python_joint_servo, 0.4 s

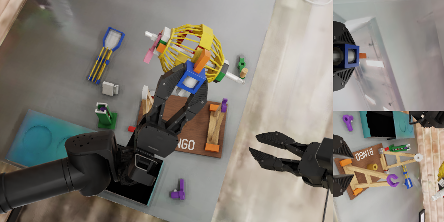R joints -110 -110 121 -145 -64 27 22, 355 -184 181, 44 69 -57, 84 -54 -1, 32. L joints -61 52 -87 -122 12 -15 54, 438 -10 409, 63 -48 61, -30 -88 -38, 40. Camera 154 42 1013, 33 0 -94, -1 -100 0
right.servo_j([-1.927, -1.921, 2.119, -2.532, -1.110, 0.471, 0.387])
right.gripper.move(0.032)
left.servo_j([-1.070, 0.902, -1.520, -2.133, 0.217, -0.258, 0.937])
left.gripper.move(0.040)

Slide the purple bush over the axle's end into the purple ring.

left.servo_j([-0.816, 0.713, -1.470, -2.264, 0.423, 0.003, 1.269])
left.gripper.move(0.000)
